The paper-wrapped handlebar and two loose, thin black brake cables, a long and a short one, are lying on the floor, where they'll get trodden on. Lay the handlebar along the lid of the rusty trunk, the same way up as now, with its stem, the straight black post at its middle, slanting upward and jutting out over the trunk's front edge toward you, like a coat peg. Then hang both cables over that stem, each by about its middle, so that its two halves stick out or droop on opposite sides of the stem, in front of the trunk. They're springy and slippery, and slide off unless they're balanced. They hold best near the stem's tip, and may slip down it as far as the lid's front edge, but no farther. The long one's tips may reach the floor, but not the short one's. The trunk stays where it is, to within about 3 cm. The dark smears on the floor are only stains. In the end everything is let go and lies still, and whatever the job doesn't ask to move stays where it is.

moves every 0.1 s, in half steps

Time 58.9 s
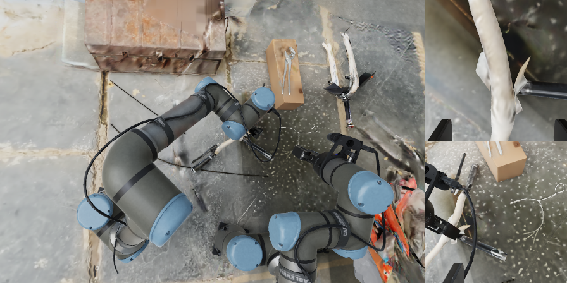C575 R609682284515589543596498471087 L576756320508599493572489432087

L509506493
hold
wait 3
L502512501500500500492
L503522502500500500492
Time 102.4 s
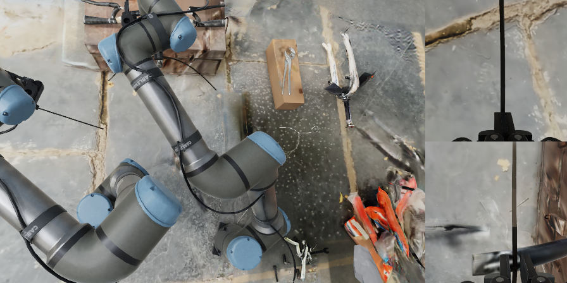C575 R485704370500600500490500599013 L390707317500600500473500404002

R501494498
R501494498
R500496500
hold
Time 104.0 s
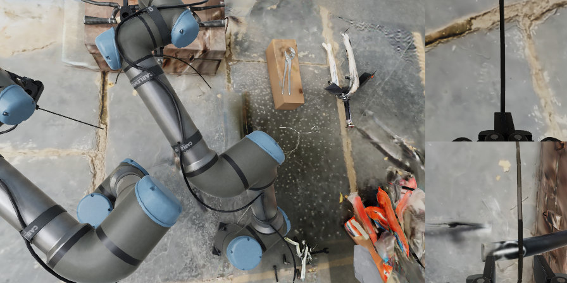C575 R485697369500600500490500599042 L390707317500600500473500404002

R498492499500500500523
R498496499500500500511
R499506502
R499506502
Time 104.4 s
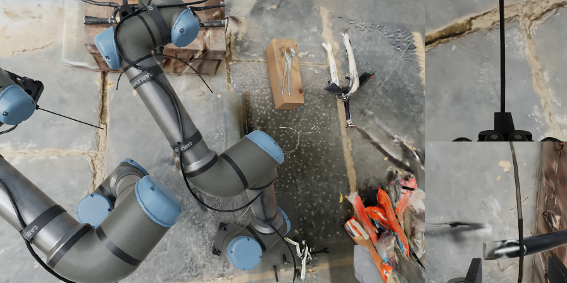C575 R485695368500600500490500599060 L390707317500600500473500404002

hold
R499504502
hold
hold
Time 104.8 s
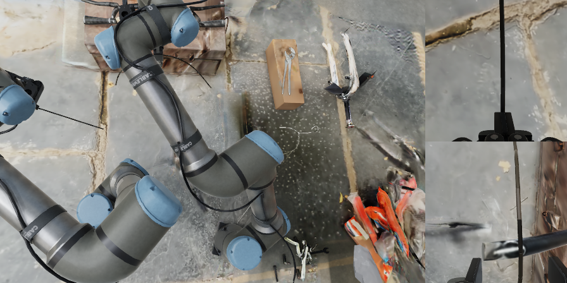C575 R485696369500600500490500599060 L390707317500600500473500404002

hold
hold
hold
hold
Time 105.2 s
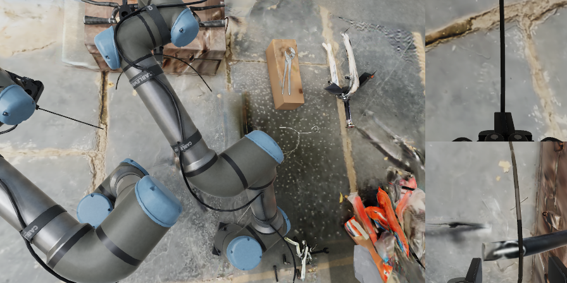C575 R485696369500600500490500599060 L390707317500600500473500404002

hold
hold
hold
hold
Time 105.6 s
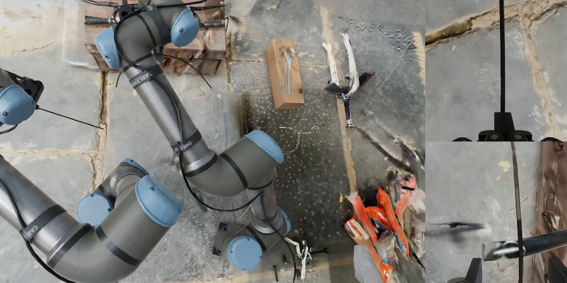C575 R485696369500600500490500599060 L390707317500600500473500404002

hold
hold
hold
R509494496
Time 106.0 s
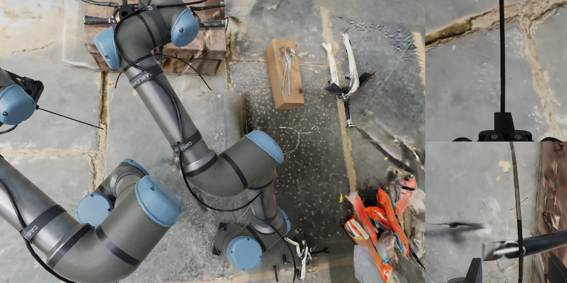C575 R485696369500600500490500599060 L390707317500600500473500404002

R533480487
R571458470
R610434451
R641422430
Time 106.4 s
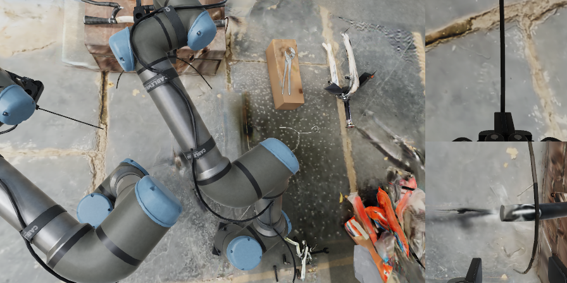C575 R498689363500600500490500599060 L390707317500600500473500404002

R664418407
R680424384
R687436364
R687454348
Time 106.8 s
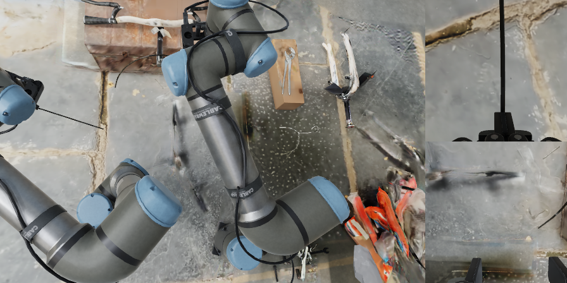C575 R530677342500600500490500599060 L390707317500600500473500404002

R678472336
R665490331
R646506336
R622518349
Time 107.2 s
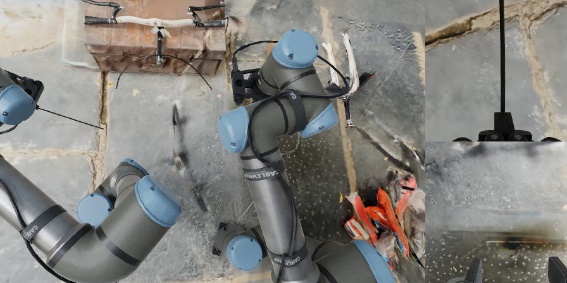C575 R559676312500600500490500599060 L390707317500600500473500404002

R597526371
R570526402
R543518439
R518508473
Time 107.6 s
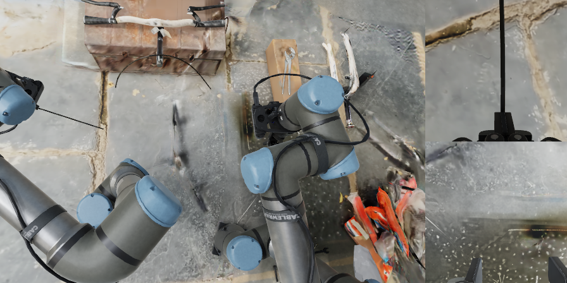C575 R570680296500600500490500599060 L390707317500600500473500404002

R504500493
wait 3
L503498502
L514496511
L530492525500496500498
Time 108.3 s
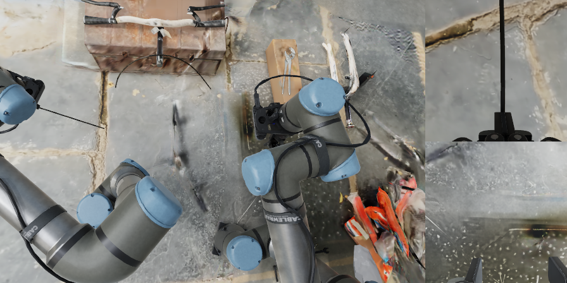C575 R571680296500600500490500599060 L391707318500600500473500404002

L547488539500492500498
L562484548498490499498
L579482556498488499498
L594480560498486499498
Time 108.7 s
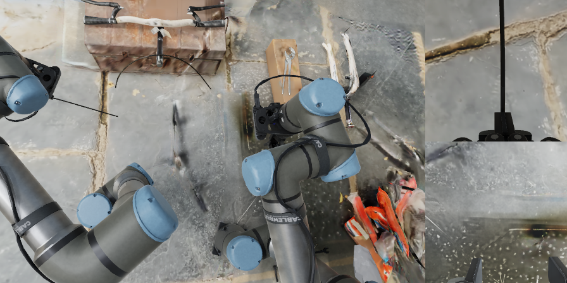C575 R571680296500600500490500599060 L403704327501600500479500402001

L610478561500484500498
L623476559500484500500
L633474553500484500500
L642476547500484500500
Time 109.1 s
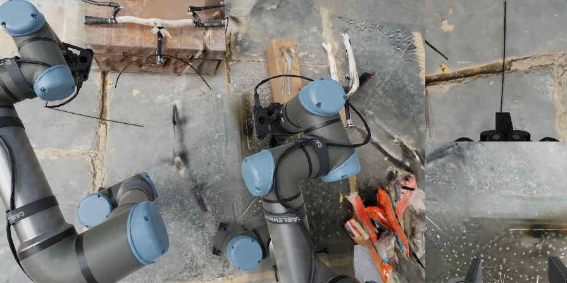C575 R571680296500600500490500599060 L425700337501600500489500401000

L500500500500500500500
L500500500500500500500
L475502495
L543492514
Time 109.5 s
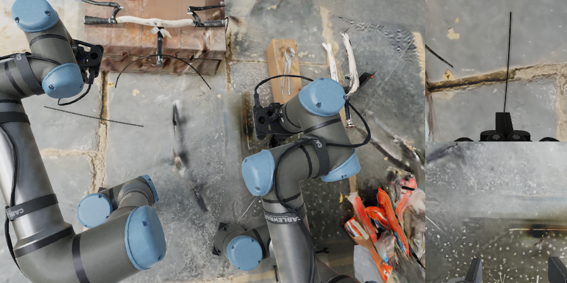C575 R571680296500600500490500599060 L429699338501600500490500400000

hold
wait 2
L494510503
L483540513
L467584525
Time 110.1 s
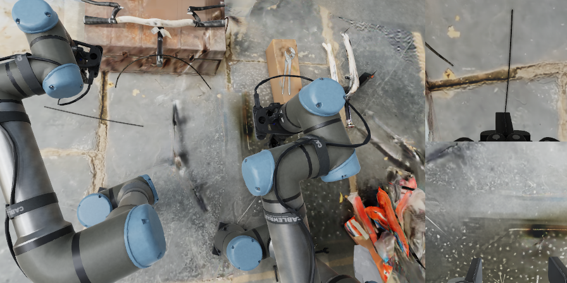C575 R571680296500600500490500599060 L427703339501600500490500400000

L454630531500504500500
L447662527
L447686515500506500500
L450696498
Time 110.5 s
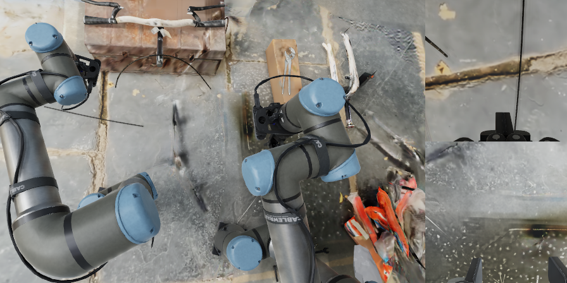C575 R571680296500600500490500599060 L418732344500600500488500401000

L457694482500506500500
L469680466
L480660456500504500500
L489632452500502500500
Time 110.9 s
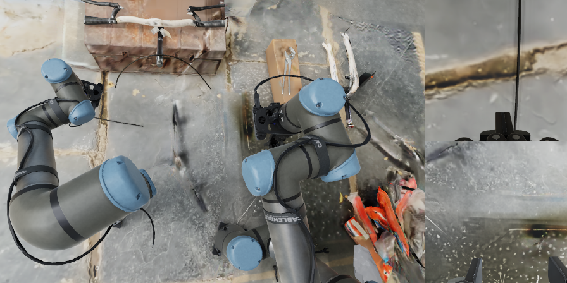C575 R571680296500600500490500599060 L412764338500600500486500401000

L496598456
L501560470500502500500
L501526487
L499506497
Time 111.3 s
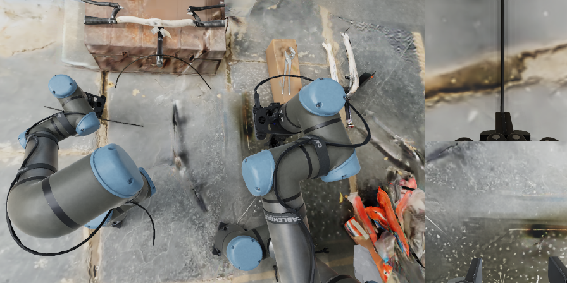C575 R571680296500600500490500599060 L412774333500600500484500401000

hold
hold
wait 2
L503508499500500500516
L503514499500500500516
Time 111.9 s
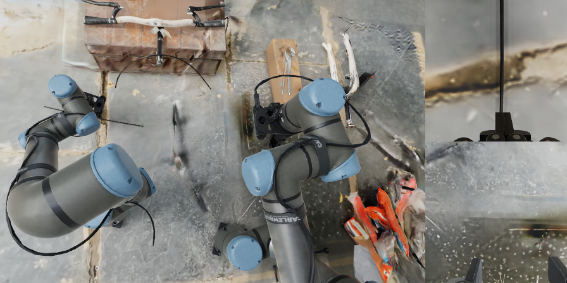C575 R571680296500600500490500599060 L412774333500600500484500401007

L502514501500500500516
L502512501
L502512501
L503514499
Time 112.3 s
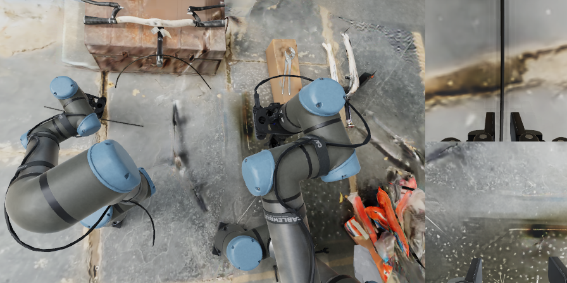C575 R571680296500600500490500599060 L412777333500600500485500401016

L503510499
L503510499
L502508501
L502510501
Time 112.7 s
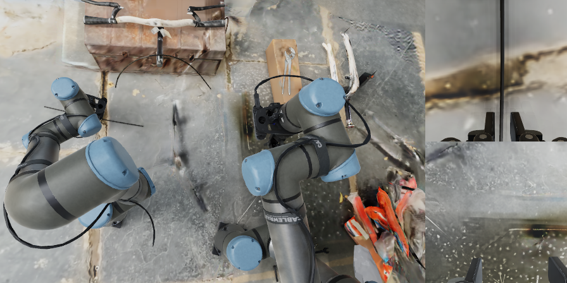C575 R571680296500600500490500599060 L412778333500600500485500401016

L503510502
L502508501
L503506499
L500506500
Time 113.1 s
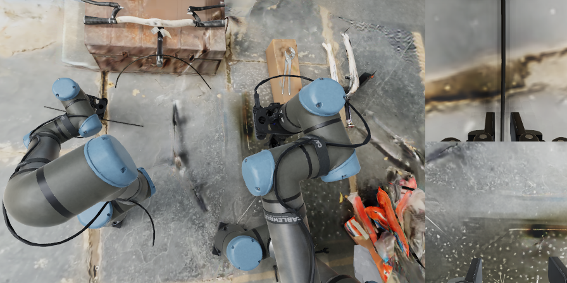C575 R571680296500600500490500599060 L412779333500600500484500401016

L502508501
L500508500
L500506500
L500504500
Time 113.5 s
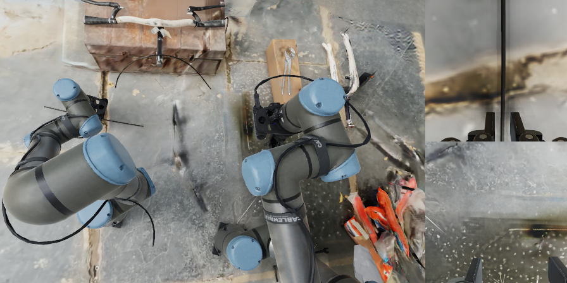C575 R571680296500600500490500599060 L412780333500600500484500401016

L500504500
L500506500
L500506500
L500506500
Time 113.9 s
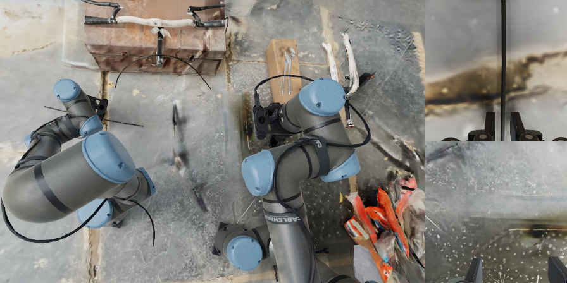C575 R571680296500600500490500599060 L412781333500600500484500401016

L500506500
L500506500
L500506500
L500504500
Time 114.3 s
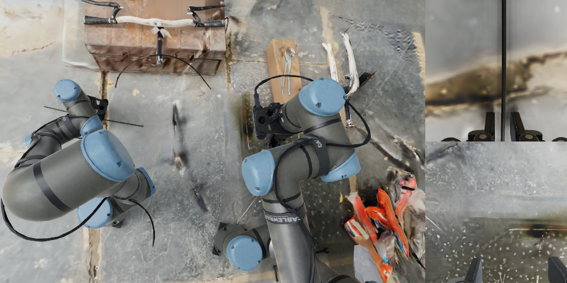C575 R571680296500600500490500599060 L412782333500600500484500401016

hold
hold
hold
L500500500500500500483
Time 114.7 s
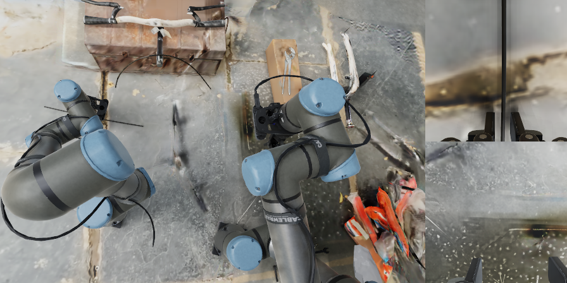C575 R571680296500600500490500599060 L412782333500600500484500401016

L500500500500500500483
L500500500500500500484
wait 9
L501492498
L501484498
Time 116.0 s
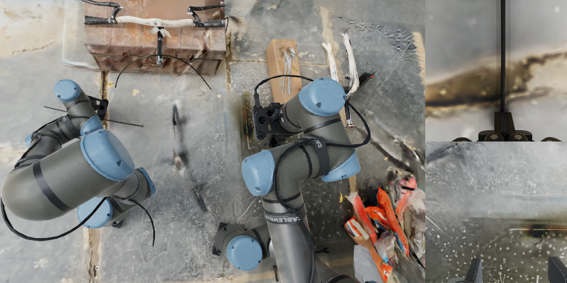C575 R571680296500600500490500599060 L412782332500600500484500401002

L500476496
L498474499
L498474499
L498474499
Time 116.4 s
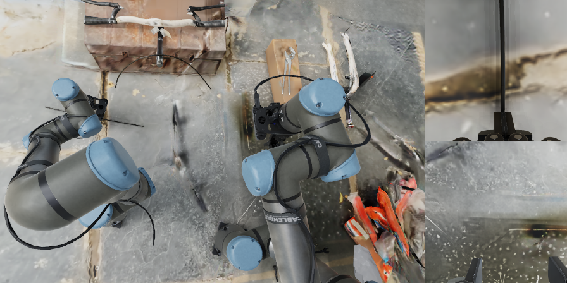C575 R571680296500600500490500599060 L413778332500600500484500401002

L498482499
L499490502
L498498503
hold
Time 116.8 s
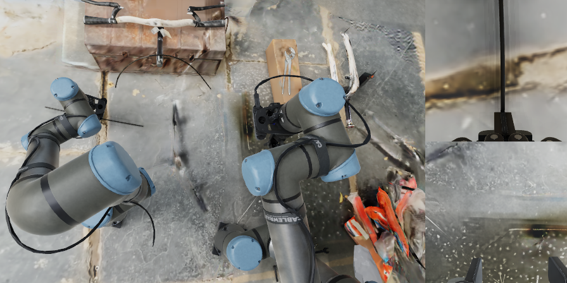C575 R571680296500600500490500599060 L412776332500600500484500401002

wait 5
L506492506
L516474524500498500497
L535446546498494499497
L558414567500490500497
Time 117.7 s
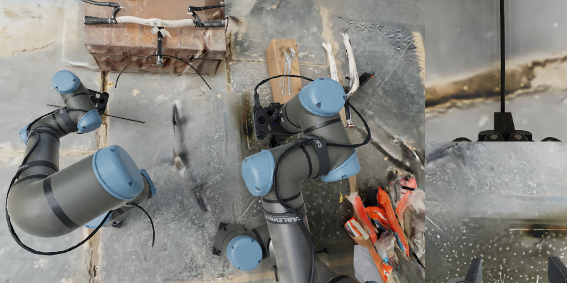C575 R571680296500600500490500599060 L416770337501600500487500401002

L586384579500488500497
L612356578500486500497
L636332569500486500497
L655316548500484500497
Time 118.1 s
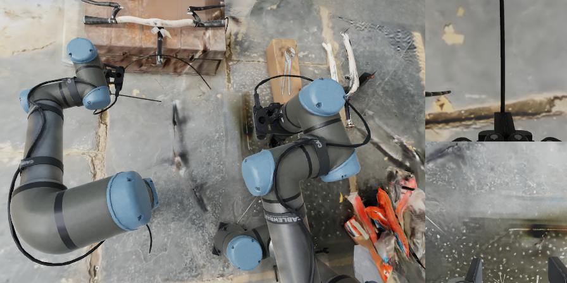C575 R571680296500600500490500599060 L436745350501600500495500400002

L669306521502484501497
L670306491499484502497
L662312466499484502497
L643330447500486500497
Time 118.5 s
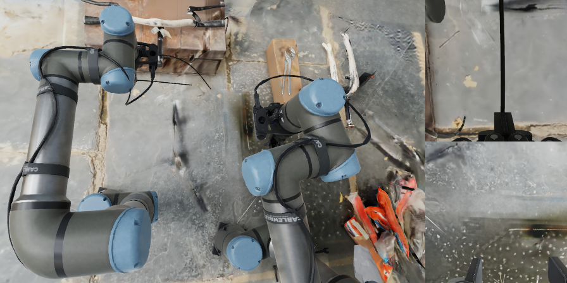C575 R571680296500600500490500599060 L466711349500600499505499400002

L617356439502488501497
L587390443502492501497
L554432460
L523470481
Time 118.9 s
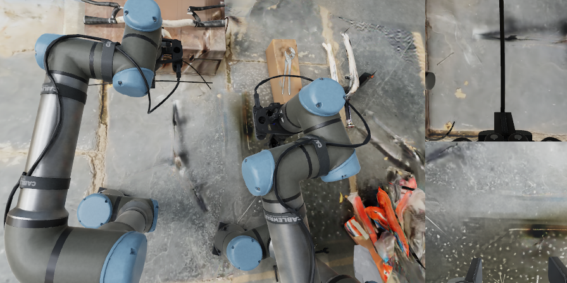C575 R571680296500600500490500599060 L481693340500600500510500401002

L506492494
hold
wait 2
L506494529
L519490597
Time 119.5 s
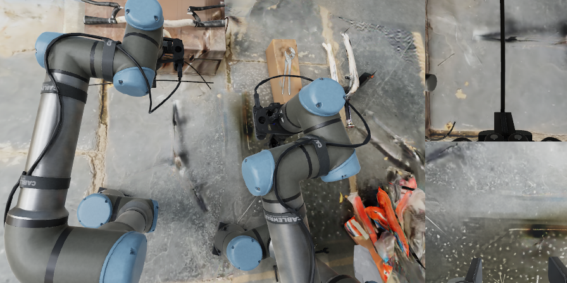C575 R571680296500600500490500599060 L481691343500600500510500401002

L532492658
L532502649
L518506580
L506506522
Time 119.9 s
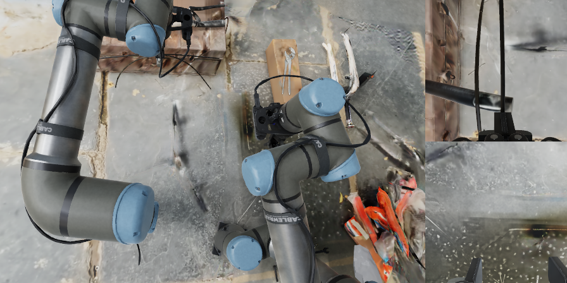C575 R571680296500600500490500599060 L486691364500600500510500401002

hold
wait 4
L499510502
L499518502
L497524501
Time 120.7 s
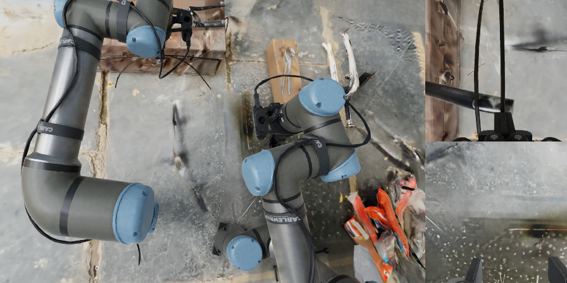C575 R571680296500600500490500599060 L486693364500600500510500401002

L497524501
L496520500
L497518501500502500497
L498512499
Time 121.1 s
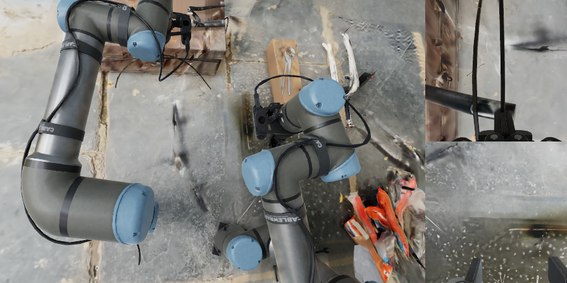C575 R571680296500600500490500599060 L486697364500600500509500400002

L498510499
L498508499
L500508500
L499508502
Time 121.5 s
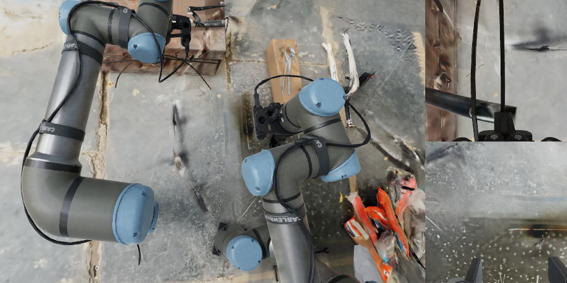C575 R571680296500600500490500599060 L486699364500600500509500400002

L500508500
L498504499501500498514
L498502499500500500509
L498498499500500500509
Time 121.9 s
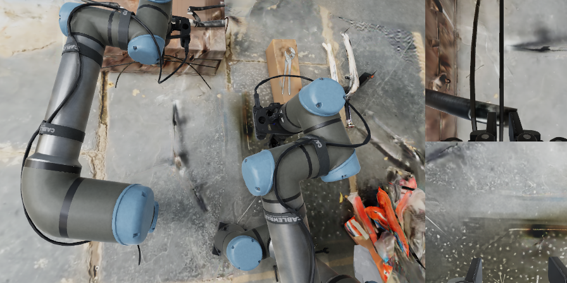C575 R571680296500600500490500599060 L485700364500600500509500400012

hold
hold
hold
hold
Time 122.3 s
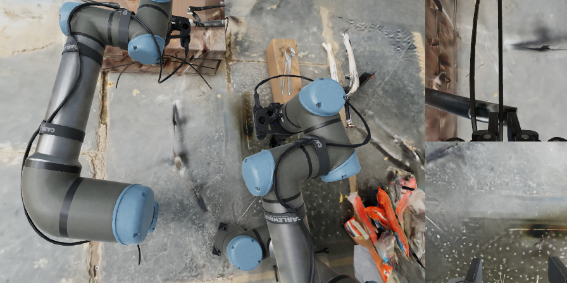C575 R571680296500600500490500599060 L485700364500600500509500400011

hold
hold
hold
hold
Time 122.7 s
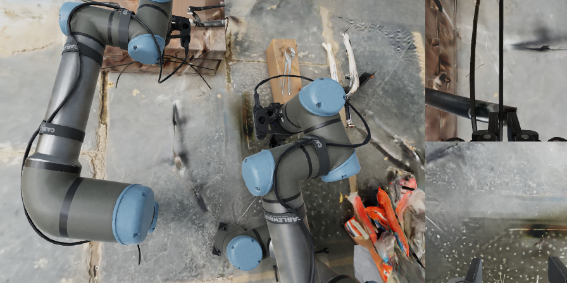C575 R571680296500600500490500599060 L485700364500600500509500400011

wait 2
L500492500
L501486498
L501480498
L500480496
L499478497501500498524
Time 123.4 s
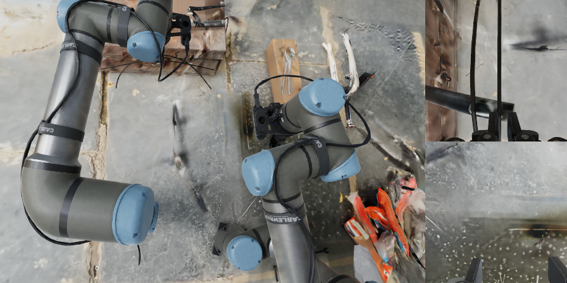C575 R571680296500600500490500599060 L486697364500600499509500400012

L500478496501500498524
L499476497500500500540
L498476496500500500534
L498484499502500501523
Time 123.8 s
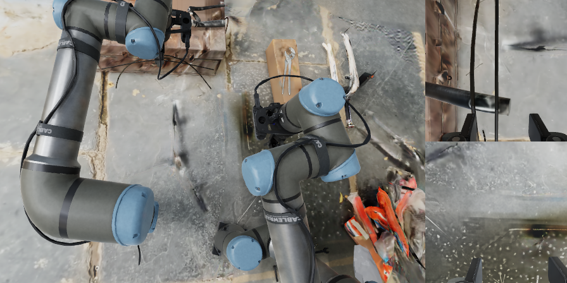C575 R571680296500600500490500599060 L486693363500600499509499400054

L499494497500500500510
hold
hold
hold
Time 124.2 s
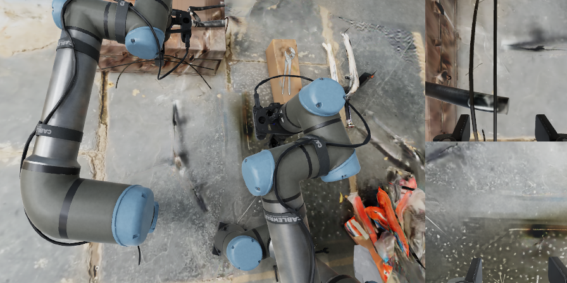C575 R571680296500600500490500599060 L486692363500600499509499400060

hold
L487490483
L455462434
L419434366
L400422311
